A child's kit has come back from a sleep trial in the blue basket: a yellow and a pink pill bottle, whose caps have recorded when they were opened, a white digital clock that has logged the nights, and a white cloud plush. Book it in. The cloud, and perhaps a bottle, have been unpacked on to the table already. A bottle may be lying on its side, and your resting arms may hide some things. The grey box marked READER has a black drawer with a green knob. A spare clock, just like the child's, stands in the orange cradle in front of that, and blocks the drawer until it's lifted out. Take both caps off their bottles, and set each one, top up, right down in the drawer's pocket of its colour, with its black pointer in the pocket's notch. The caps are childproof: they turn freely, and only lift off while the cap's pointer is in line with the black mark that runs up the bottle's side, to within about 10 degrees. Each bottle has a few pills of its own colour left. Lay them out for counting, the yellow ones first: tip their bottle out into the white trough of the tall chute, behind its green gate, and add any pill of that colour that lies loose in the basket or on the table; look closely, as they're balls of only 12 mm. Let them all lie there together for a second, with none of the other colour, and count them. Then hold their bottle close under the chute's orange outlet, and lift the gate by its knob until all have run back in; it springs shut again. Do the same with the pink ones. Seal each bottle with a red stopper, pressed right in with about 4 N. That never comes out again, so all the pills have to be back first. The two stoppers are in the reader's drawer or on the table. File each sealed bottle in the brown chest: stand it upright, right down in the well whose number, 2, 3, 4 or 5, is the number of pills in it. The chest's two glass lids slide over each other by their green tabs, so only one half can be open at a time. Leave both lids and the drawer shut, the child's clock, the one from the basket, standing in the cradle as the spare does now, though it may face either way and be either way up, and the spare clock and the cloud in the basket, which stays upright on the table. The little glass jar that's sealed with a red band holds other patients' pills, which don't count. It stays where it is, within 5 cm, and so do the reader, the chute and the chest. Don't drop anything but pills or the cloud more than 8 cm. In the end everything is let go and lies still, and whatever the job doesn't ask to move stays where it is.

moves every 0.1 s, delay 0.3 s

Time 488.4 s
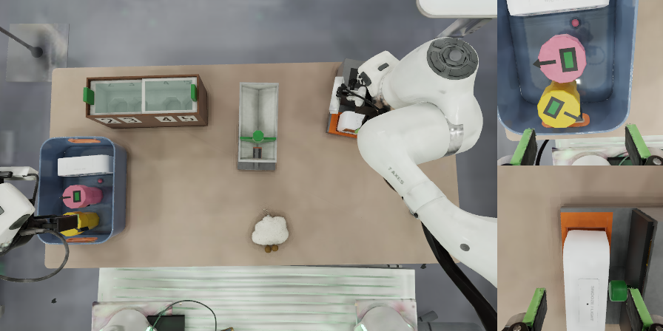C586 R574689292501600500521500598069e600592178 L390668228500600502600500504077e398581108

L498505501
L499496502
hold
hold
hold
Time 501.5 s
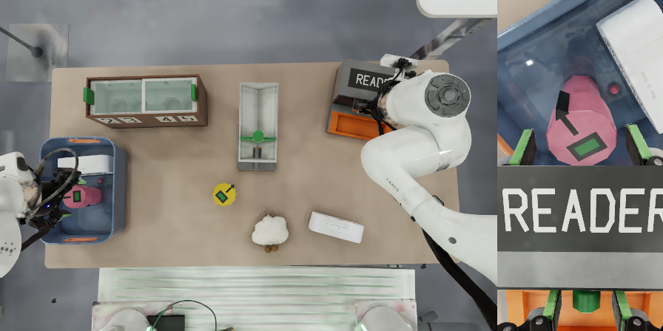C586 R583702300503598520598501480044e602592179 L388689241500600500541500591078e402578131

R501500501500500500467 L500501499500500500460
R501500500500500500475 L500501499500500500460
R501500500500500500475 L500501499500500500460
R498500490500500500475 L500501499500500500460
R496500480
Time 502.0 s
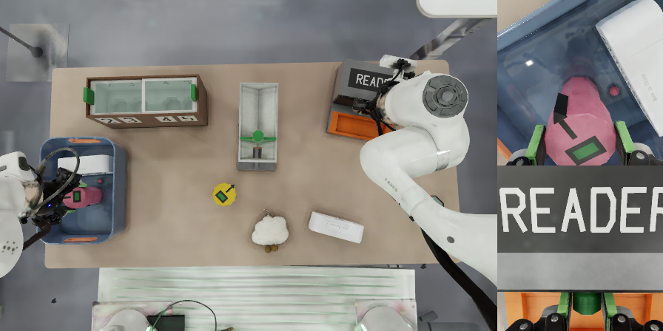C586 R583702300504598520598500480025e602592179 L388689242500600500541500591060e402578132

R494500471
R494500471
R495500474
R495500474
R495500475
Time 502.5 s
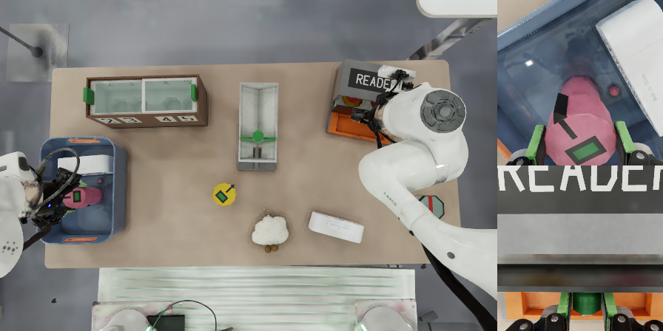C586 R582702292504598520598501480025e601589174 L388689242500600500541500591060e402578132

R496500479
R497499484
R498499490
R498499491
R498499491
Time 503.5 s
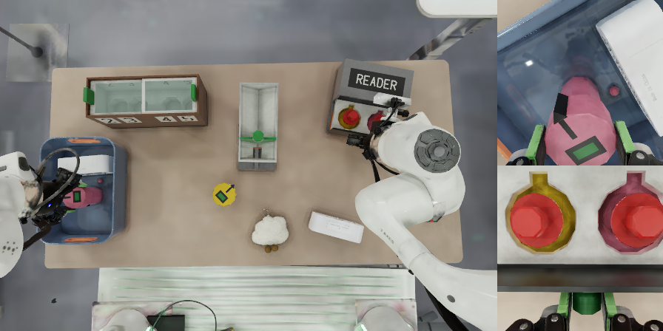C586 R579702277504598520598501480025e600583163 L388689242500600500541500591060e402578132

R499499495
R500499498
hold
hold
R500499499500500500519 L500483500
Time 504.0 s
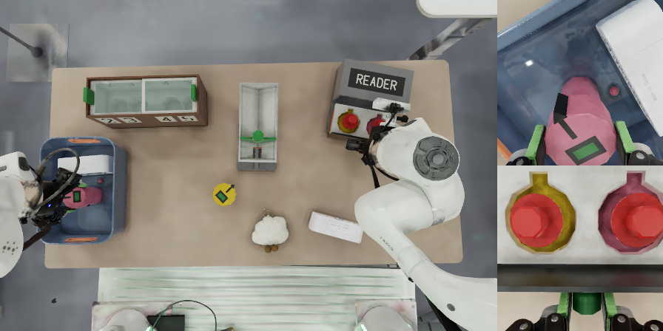C586 R578702275504598520598501480025e600583161 L388689242500600500541500591060e402578132

R500499499500500500519 L500465500
R500499499500500500519 L502446500
R500500499500500500512 L503443499
R499487498 L515445497
R498473498 L526445495500501500490
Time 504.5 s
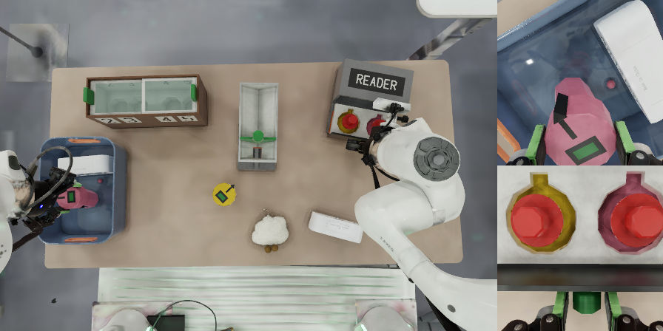C586 R578702274504598520598501480036e600582160 L388680241500600500541500591060e402578128

R494464511 L546462488500502500490
R490468526501500499500 L556480484500502500490
R487477542 L562503484500502500490
R487481547501500499500 L560511485501502500490
R490498536 L558517485
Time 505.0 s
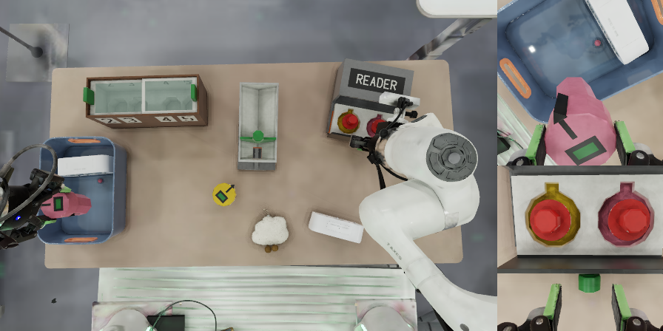C586 R577690277504598521598501480044e600581157 L402656238499600500543501590060e404579119

R495514522501500499500 L558518486501502499490
R499516508 L559518486
R500504504 L559518486500501499490
R500497500 L560519486500502499490
L561518487
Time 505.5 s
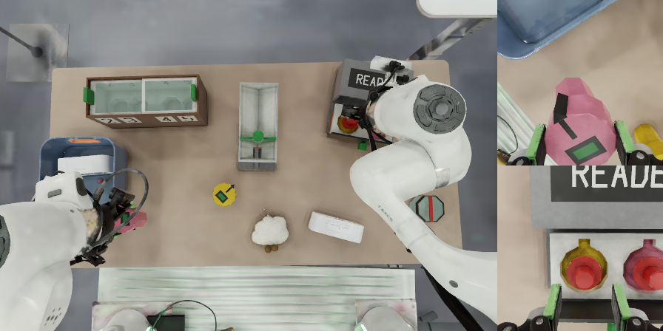C586 R572688293504597523598500480044e599586169 L434664229499600500546501589060e406580114

L560518487501502500490
L560518486
L558520487500501499490
L556522489500502499490
L536527495
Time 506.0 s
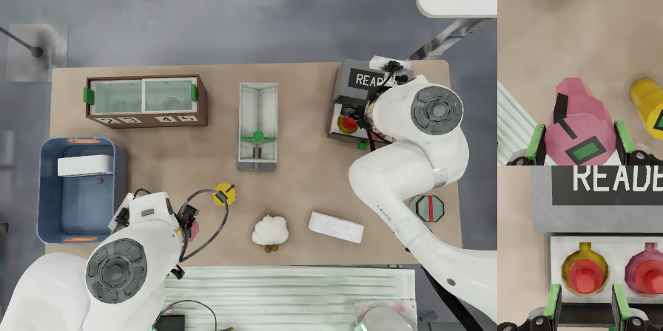C586 R572688294504597524598500480044e599587170 L465676221499600500549500587060e409579120

L520530498
L505518502
L504503502
L502494502
L500496500
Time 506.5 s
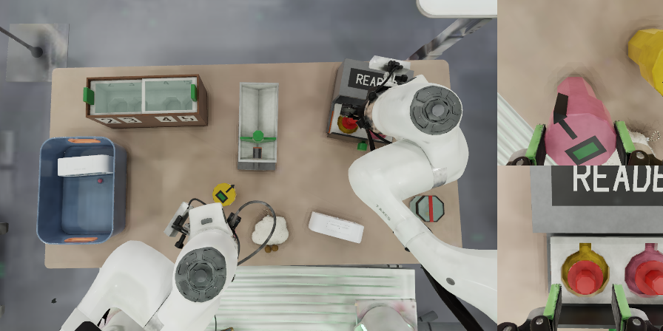C586 R572688294505597524598500480044e599587170 L484690216499600500551501586060e413579131

L501498501
L501498501
hold
hold
hold
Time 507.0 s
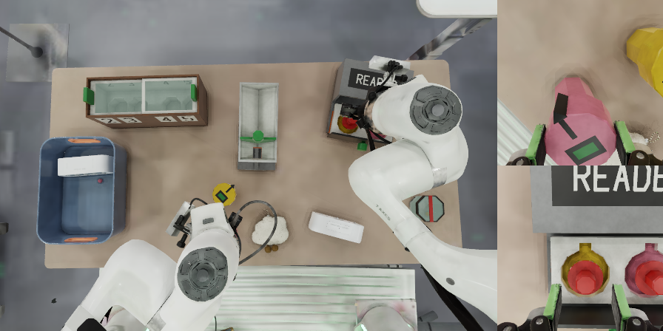C586 R571688294505597524598500480044e599587170 L485690216499600500551500586060e413579132

hold
hold
L500503500
L500506500
L500507500
L501507501
L500500500
L500500500
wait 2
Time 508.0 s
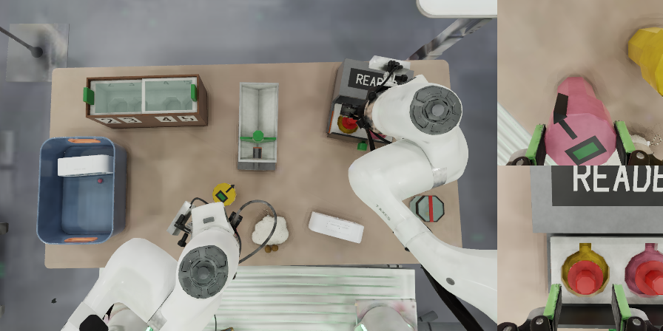C586 R571688294505597524598500480044e599587170 L485692216500600500551500586060e413579133

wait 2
R500509499
R500517499
R500520500
R500510500
R500505500
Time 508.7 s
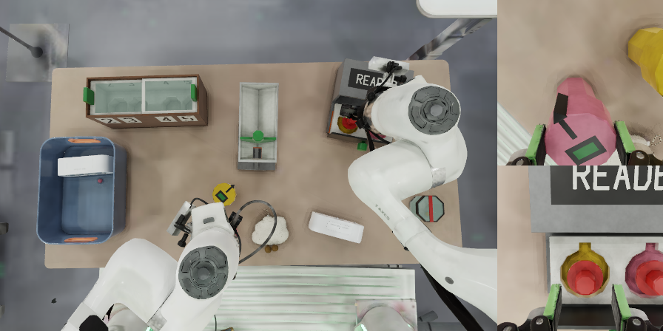C586 R572690293505597523598500480044e599587170 L485692216499600500551500586060e413579133

R500507499
R500510499
R500509500
R500506500
R500506500
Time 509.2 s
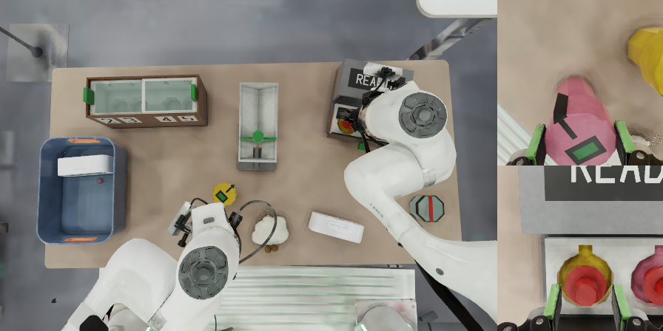C586 R571697293505597523598500480044e598588173 L485692216500600500551500586060e413579133

R500508500
R500505500
R500501500500500500460
R500499500500500500460
R500500500500500500460
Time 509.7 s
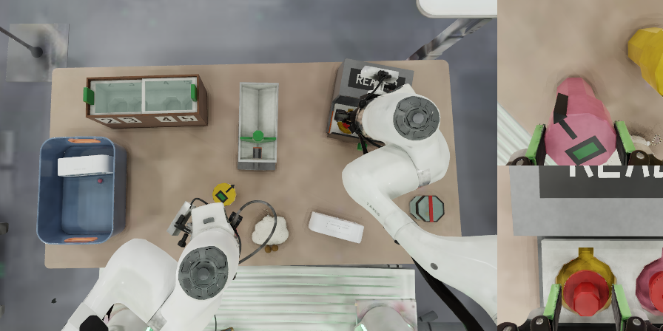C586 R571700293505597523598500480044e598589174 L485692216500600500551500586060e413579133

R500500500500500500468
R500500500500500500477
R500500500500500500477
R500484499500501500477 L500500500500500500518
R499469498 L500499500500500500518
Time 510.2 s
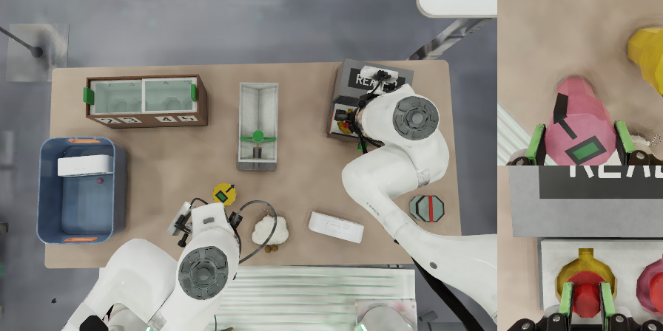C586 R571700293505597523598500480023e598589174 L485692216500600500551500586060e413579133

R496449493 L500499500500500500518
R492443489 L500499500499500500512
R484450477500501501490 L497484501499502500500
R477460467499502501490 L495467503499504500500
R469488456 L478469509500516500500
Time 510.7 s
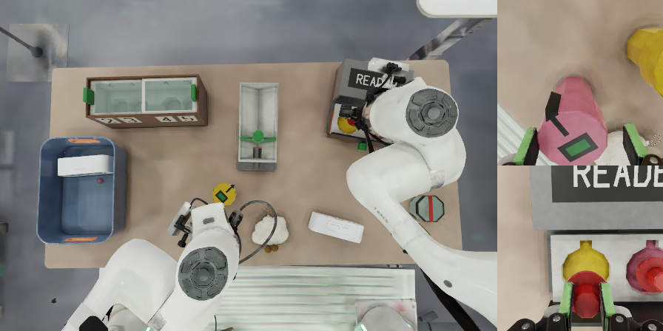C586 R570685292505597524598500479023e598586168 L485692216499600501551500586075e413579132

R467508453500502500490 L463485514499527500500
R467527453 L454501520499530499500
R469529456 L457500520499531499500
R471528457501501500490 L458498518500530500500
R471528458501502500490 L457498518500531500500
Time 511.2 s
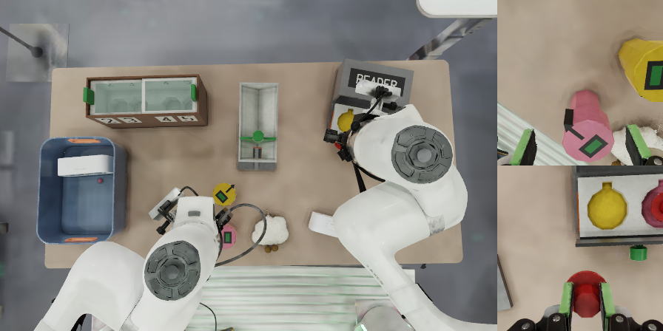C586 R556676273505597523597500476023e597580152 L473682222499600500574501568077e410578127

R472530460 L456499520499531500500
R473531463500501500490 L456499520499531500500
R484533477 L457499519500531500495
R493533490 L457500519500531499495
R500520501 L457500520500531500500
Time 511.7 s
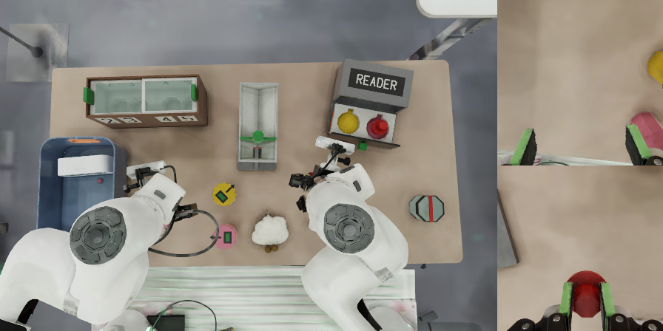C586 R540692250506597523597500474023e595579145 L450681232499600500599501514077e406578127

R499505501 L456499521499531500500
R500495500 L457499522499531500500
R500498499 L457499521499531500500
L456499520500531500500
L457499520500531499500
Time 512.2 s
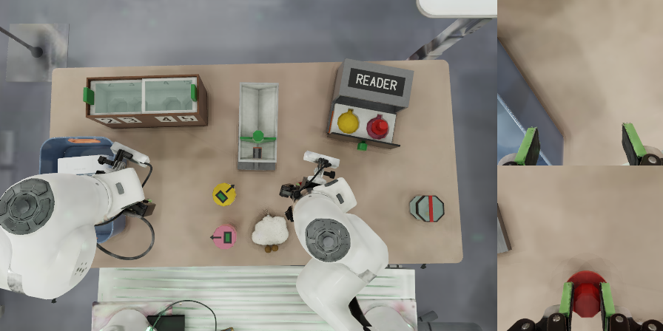C586 R537702246506597523596500474023e593580149 L426680242499600501590501456072e402578130

L456499521499531499500
L457499522499531500500
L458500522499530500495
L457501520500530500495
L467512515500523500500
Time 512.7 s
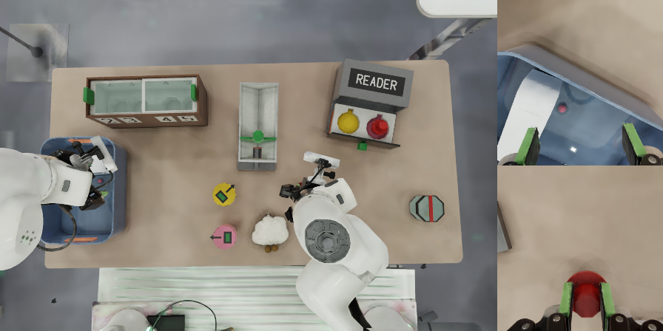C586 R537702245506597523596500474023e593580148 L403680253500600501549501413072e399578137

L480523510500514499500
L495518505500507499500
L498505503
L501495500
hold
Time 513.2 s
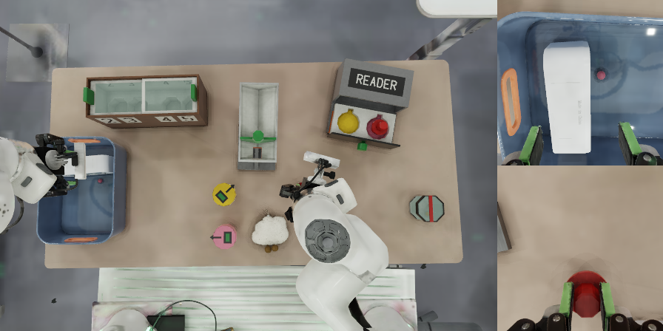C586 R537702245506597523596500474023e593580148 L386686260500600500510501401067e398579146

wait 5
R500502500
R500505500
R501507500
R501507500
R501506500
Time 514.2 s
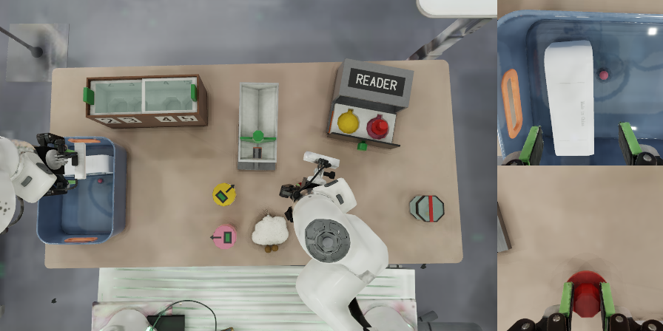C586 R537703245506597523596500474023e593580149 L386686261500600501509501400067e398579147

R500506500499501500490
R500504501
R500502500
R500500500
hold
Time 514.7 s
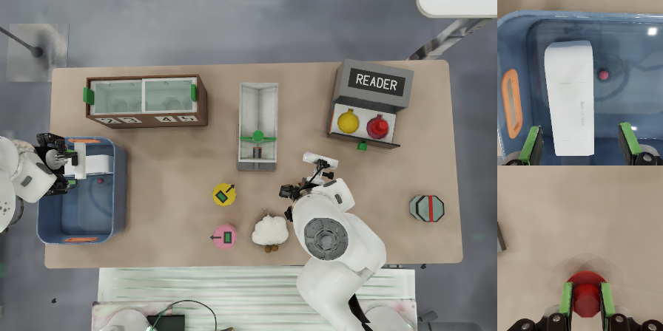C586 R537705245506597522596500473023e593580151 L386686261500600501509501400067e398579147

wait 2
L500508503
L500516507
L500520507
L500516504
L500510501
L500506500
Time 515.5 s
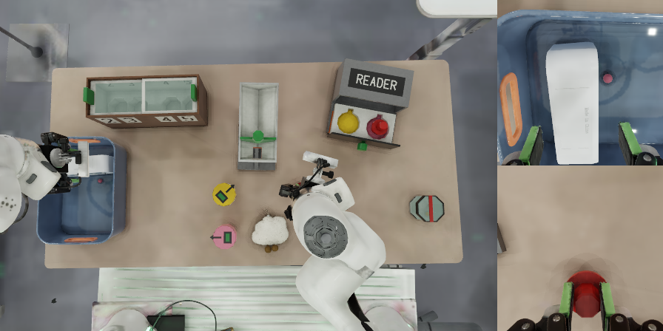C586 R537705245506597522596500473023e593581151 L386690262500600500509500400067e398580149

L500506500
L500506500
L500508500
L500508501
L500508501
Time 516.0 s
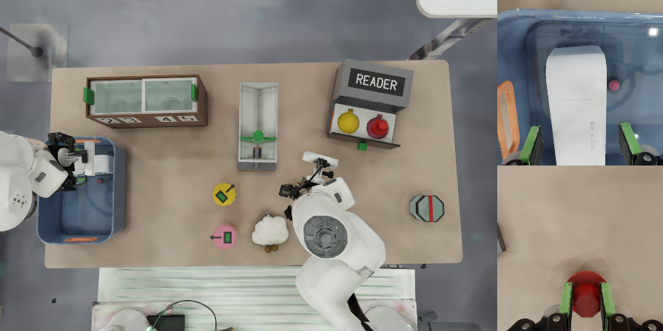C586 R537705245506597522596500473023e593581151 L386695263500600500509500400067e398581152

L500506500
L500503500500500500460
L500501500500500500460
L500500500500500500460
L500500500500500500460
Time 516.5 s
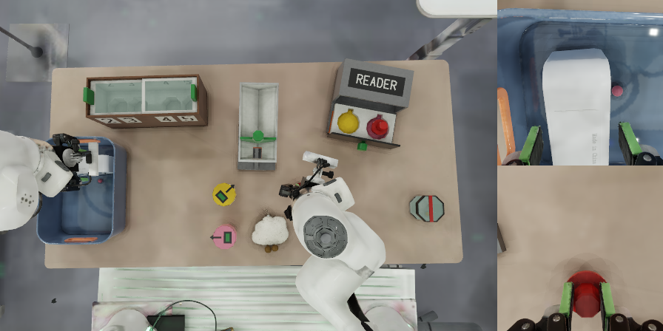C586 R537705245506597522596500473023e593581151 L386698263500600500509500400066e399581154

L500500500500500500460
L500500500500500500460
L500483500500500500460
L500466500
L500449496
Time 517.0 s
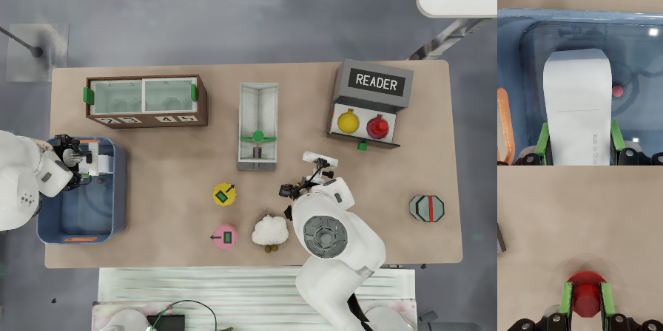C586 R537705245506597522596500473023e593581151 L386698263500600500509500400047e399581153

L500448492
L502459474500495501490
L504467456500491501490
L516478444500489501490
L525483445500488501490
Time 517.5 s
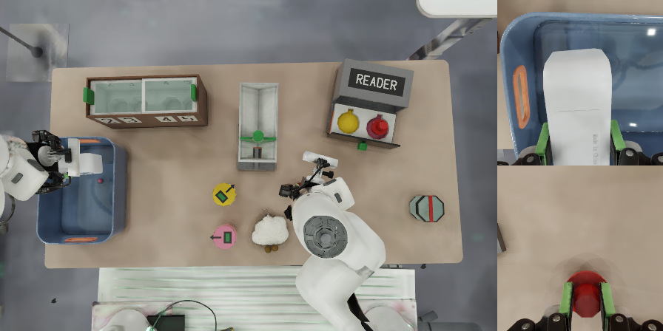C586 R537705245506597522596500473023e593581151 L386679261501600500511500401047e398579143

L538492453500489501490
L544495458501489501490
L550498462501489500490
L551500465500489500490
L551502468500489500490
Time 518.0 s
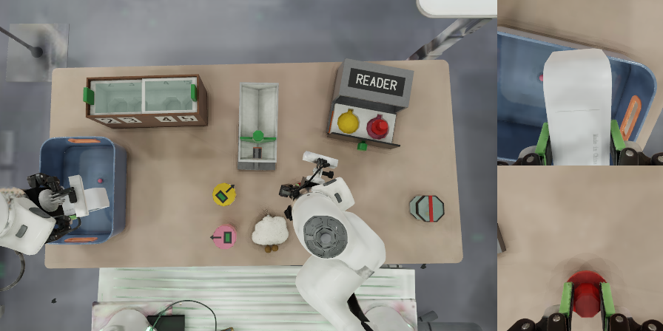C586 R537705245506597522596500473023e593581151 L400669235500600500531500405047e397579117

L552502469500489501490
L554510474501488500490
L555517480501487500490
L552530495501487500490
L549536504500488500490
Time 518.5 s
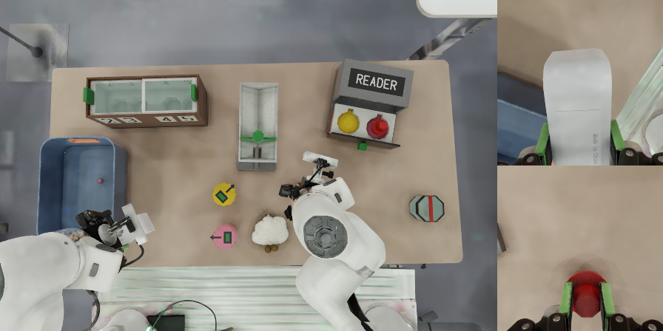C586 R537705245506597522596500473023e593581151 L428669218500600500549500413047e398582104

L541543513500489500490
L534544515500491500490
L520539511501494500490
L509535506501497501490
L501517502
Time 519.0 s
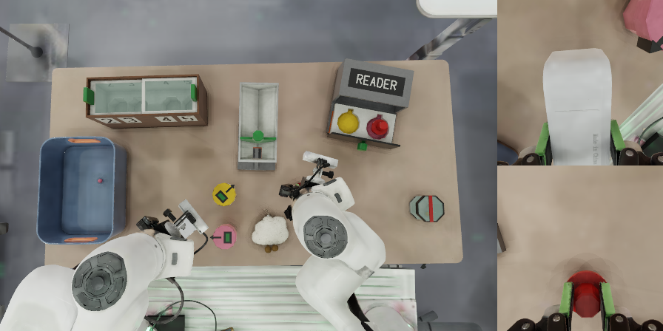C586 R537705245506597522596500473023e593581151 L454687217500600500567500426047e403580114

L500504501
L499496502
L498499500
hold
hold
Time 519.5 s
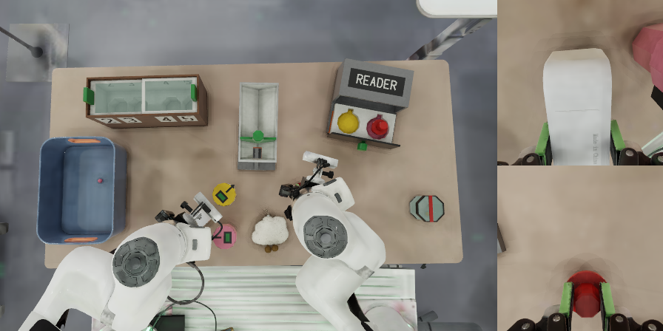C586 R537705245506597522596500473023e593581151 L458699219500600500570500429047e407578125

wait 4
L500503500
L500506500
L500507500
L501507500
L501507500499499500490
L500507500
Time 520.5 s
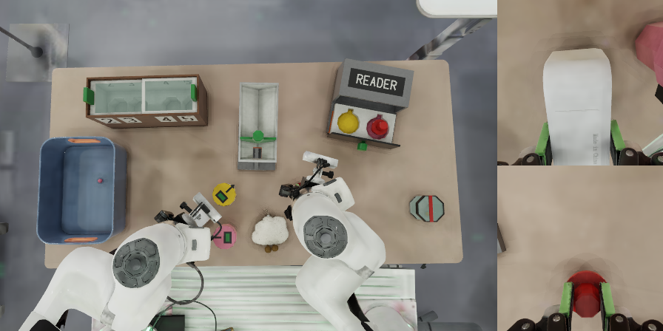C586 R537705245506597522596500473023e593581151 L457700219499600501570501429047e407578125

L500504501
L500500500
hold
hold
hold
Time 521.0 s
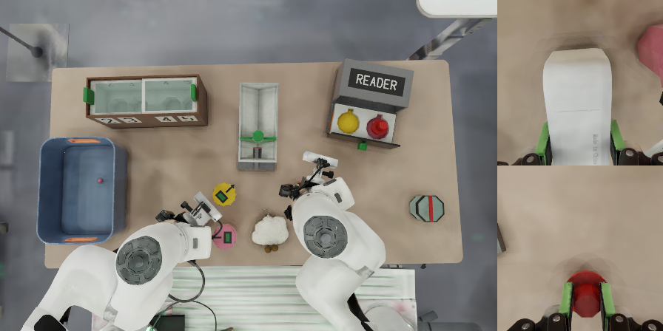C586 R537705245506597522596500473023e593581151 L457702219499600500571500429047e407578127

R500500500500500500518 L500500500500500500514
R500499500500500500518 L500500500500500500514
R500499500500500500518 L500499500500500500514
R500499500500500500512 L500499500500500500509
R498483500 L500484500
R496468500500501501500 L499469501500501499500
R477461497498507502507 L498453506501505493500
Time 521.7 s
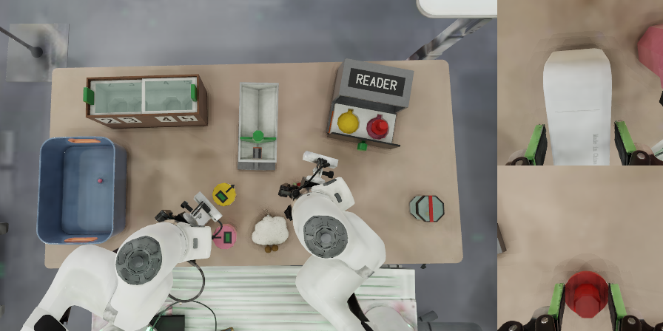C586 R537705245506597522596500473039e593580151 L457701219499600500571500429061e407578126

R459468495495512503507 L496450510502509487500
R443476497493514504514 L493449516504512482500
R443477500493515504509 L493447518505514480500
R444478498494515503515 L494446519506515479506
R443477497494516503508 L494446519507515479506
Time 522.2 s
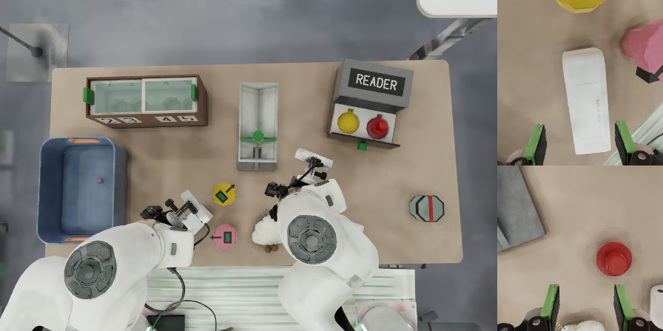C586 R524691244504598517592503461048e591580149 L456681223512599503563495423061e402579117

R443477498493516503515 L495445520508514480506
R443477499492515503508 L495445520509513480500
R457495499494511501510 L495445520511513480500
R472513500497508500500 L494445520512512480500
R489514501500504500500 L495450517511510482500
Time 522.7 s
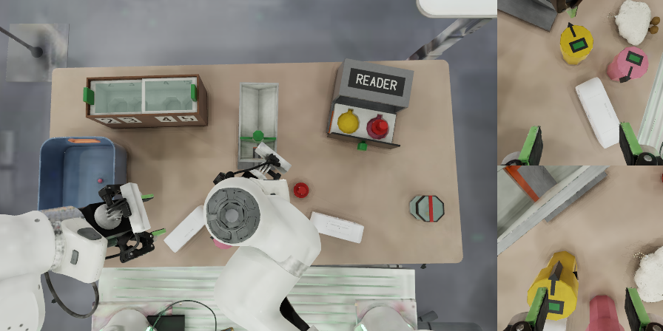C586 R494679243501600504576502435069e583587162 L452652234549587509537489408068e392581112

R496502501 L496456516510509484500
R502494500 L499478510506505492500
R502498500 L500496504
L503503499
L500501501
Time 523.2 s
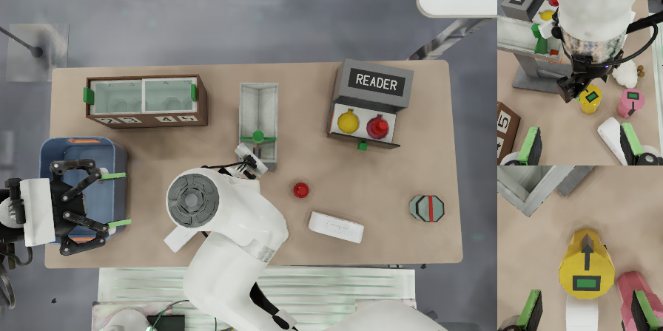C586 R483681242500600500570500428076e576592170 L449626243575565513517500402069e385581114

hold
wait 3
R500509500
R500517500500501500500
R499520501
R499510502
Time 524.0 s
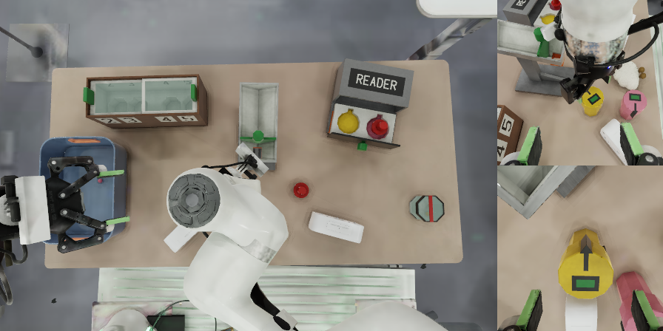C586 R484682242500600500570500428076e576592170 L449626244575564513517500401069e384581115

R500506501
R500508500
R500510501
R499509501
R500507501
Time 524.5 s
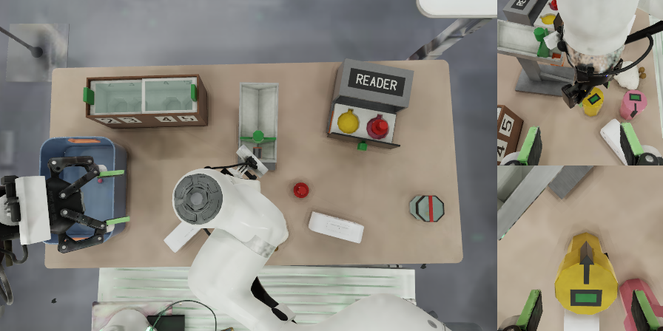C586 R483688242500600500569500428076e576593171 L449626244575564513517501401069e384581115

R500508501
R500508501
R500505501500501500460
R500502501500501500460
R500501501500500500460
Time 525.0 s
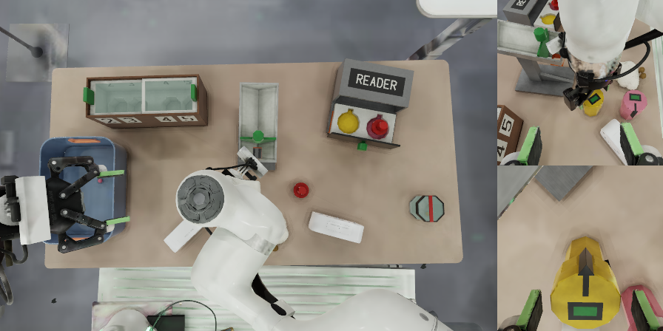C586 R483692242500600500569500428076e575594172 L449626244575564513517501401069e384581115

R499501501500500500460
R499501500500500500460
R499501500500500500460
R499486501500499501460 L511509501
R499471502500498502490 L521517503
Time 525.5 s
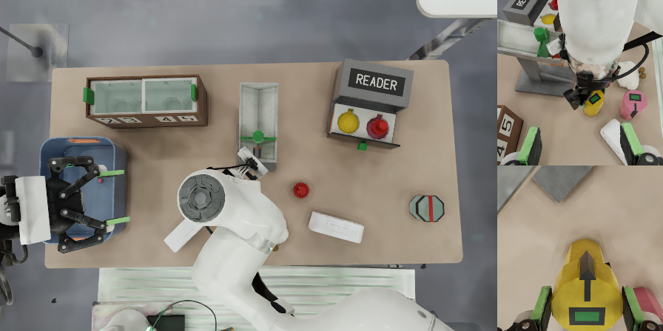C586 R484693242500600500569500427060e576594172 L449626244575564513517501401069e384581115

R501453503499491507490 L534528506
R503447504498484512490 L537531508
R503447507499480516490 L533528507
R503449507501479517490 L526522506
R500449505502479518490 L512509504
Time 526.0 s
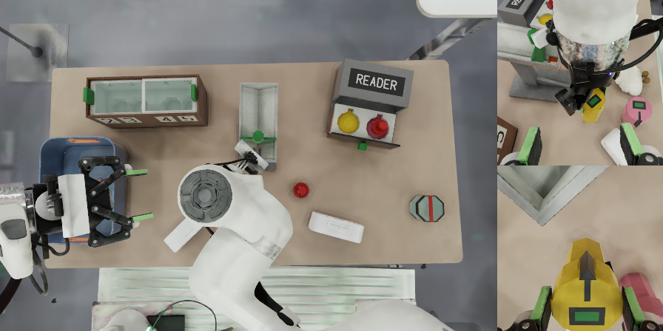C586 R482679244492600499575506435060e578591169 L459634245575564513517500401069e386580118

R501449506503479518490 L504502502
R501454506504482516490 L499498501
R501458505504484515490
R500478500502491508490
R501494499
